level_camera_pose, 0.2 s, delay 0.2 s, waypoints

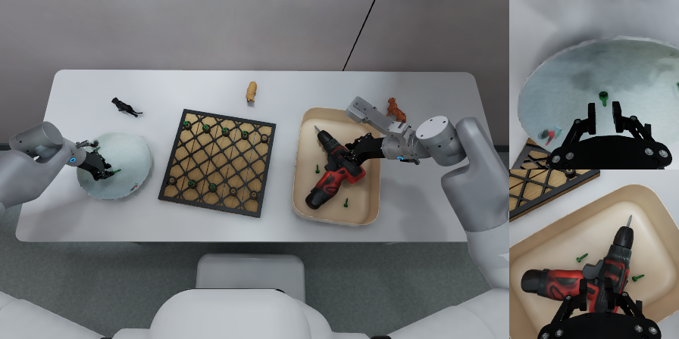R 258 737 302, -41 87 29, 58 0 82, 21. L -435 863 286, 13 99 6, -41 0 91, 20. Camera 909, 1 95 32, 100 -1 0
R564684325459587529558500582021 L391716322513599506459500591020

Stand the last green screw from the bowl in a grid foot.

R564684325459587529558500582020 L392720322513599507454500589020
